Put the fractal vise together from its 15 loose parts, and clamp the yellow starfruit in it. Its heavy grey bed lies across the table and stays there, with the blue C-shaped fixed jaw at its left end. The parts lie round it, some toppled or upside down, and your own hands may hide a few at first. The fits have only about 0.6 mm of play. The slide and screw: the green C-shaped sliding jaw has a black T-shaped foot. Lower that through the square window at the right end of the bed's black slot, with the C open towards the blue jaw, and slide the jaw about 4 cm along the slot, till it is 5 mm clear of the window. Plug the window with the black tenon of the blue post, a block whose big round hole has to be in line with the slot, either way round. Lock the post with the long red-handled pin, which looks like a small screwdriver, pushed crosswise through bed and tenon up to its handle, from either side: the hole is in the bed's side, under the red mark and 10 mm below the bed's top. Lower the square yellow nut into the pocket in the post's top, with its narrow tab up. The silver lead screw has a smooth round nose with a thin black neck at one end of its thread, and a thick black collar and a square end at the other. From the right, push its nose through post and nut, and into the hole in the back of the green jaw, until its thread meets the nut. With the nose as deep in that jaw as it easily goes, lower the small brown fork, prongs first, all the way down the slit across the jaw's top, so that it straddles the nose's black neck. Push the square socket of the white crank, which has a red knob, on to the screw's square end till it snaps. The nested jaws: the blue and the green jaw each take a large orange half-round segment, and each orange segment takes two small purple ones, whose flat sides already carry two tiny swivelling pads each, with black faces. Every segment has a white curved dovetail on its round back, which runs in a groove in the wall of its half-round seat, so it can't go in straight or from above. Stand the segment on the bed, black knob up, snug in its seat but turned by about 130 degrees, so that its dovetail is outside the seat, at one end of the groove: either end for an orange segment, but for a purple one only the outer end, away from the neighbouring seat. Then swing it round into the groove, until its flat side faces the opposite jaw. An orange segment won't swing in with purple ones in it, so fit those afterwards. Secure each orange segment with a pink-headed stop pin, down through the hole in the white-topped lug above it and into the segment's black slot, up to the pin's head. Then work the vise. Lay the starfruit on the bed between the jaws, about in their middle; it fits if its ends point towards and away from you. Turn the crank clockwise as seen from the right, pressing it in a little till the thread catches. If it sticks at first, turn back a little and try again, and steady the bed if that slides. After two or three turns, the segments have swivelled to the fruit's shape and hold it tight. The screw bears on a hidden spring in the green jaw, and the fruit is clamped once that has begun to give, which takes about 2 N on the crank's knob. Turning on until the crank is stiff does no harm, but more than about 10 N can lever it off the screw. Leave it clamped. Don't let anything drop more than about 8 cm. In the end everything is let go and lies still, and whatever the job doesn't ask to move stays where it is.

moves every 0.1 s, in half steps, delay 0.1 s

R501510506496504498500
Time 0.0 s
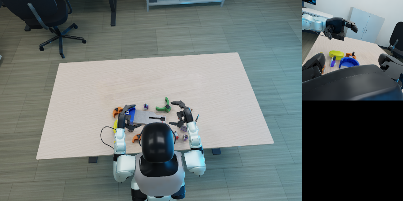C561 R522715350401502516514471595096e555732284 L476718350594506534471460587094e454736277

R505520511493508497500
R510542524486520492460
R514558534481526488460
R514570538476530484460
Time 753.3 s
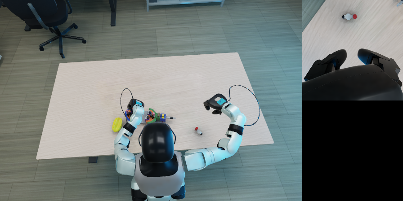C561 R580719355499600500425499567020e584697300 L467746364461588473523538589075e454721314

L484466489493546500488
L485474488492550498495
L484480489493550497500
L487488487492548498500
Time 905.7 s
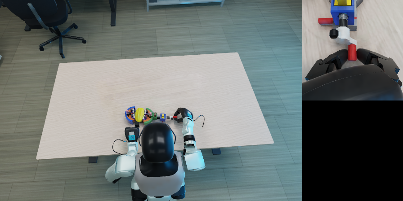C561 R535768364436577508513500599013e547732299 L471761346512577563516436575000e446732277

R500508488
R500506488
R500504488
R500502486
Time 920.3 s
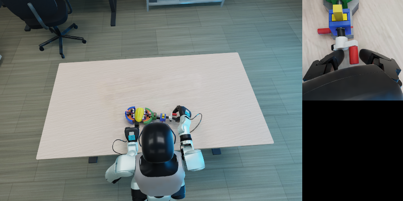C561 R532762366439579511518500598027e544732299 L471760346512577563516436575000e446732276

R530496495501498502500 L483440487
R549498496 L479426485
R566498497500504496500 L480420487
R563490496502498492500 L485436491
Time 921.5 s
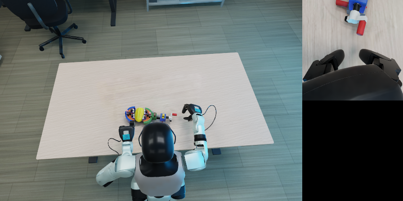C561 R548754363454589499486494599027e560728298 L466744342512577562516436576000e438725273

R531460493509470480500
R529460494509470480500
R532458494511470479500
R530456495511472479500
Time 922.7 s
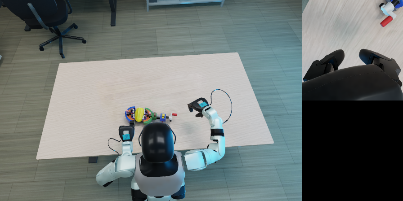C561 R561737359491599495433498574027e576714300 L466743342512577563516436575000e437725273

R523470502507492493500
R521470503507492493500
R517476504507496496500
R517478504507496496500
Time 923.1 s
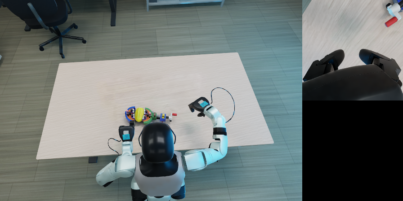C561 R563734358497600496427500568027e578711301 L466743342512577563516436575000e437725273

R518476503507494496500
R517476504506498499500
R512480504
R510484505505504504500
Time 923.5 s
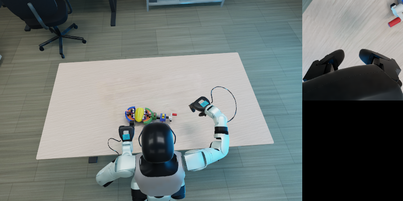C561 R564733358500600497424502565027e578710301 L466743342512577563516436575000e437725273

R511486507506504501500
R511486507506504501500
R511484507506506501500
R510488505504506502500
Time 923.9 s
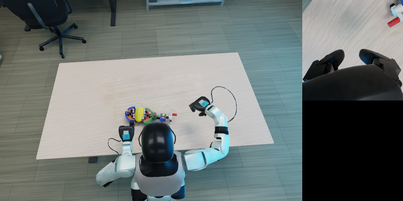C561 R564732358499600498424501564027e579709301 L466743342512577563516436575000e437725273

R507490503
R503496501
hold
hold
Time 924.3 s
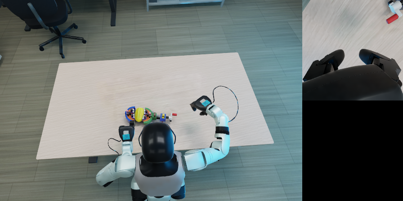C561 R565731359498600500425499566027e579709301 L466743342512577563516436575000e437725273

hold
hold
hold
hold
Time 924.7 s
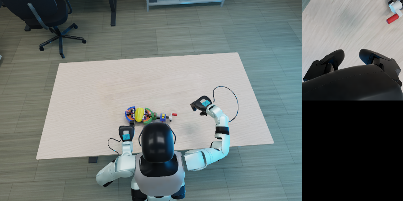C561 R565731359498600499425499566027e579709301 L466743342512577563516436575000e437725273

hold
hold
hold
hold
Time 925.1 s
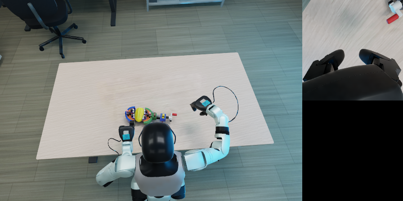C561 R565731359498600499425499566027e579709301 L466743342512577563516436575000e437725273

hold
hold
hold
hold
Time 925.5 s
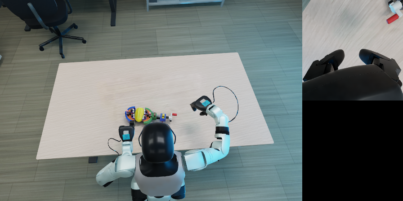C561 R565731359498600499425499566027e579709301 L466743342512577563516436575000e437725273

done
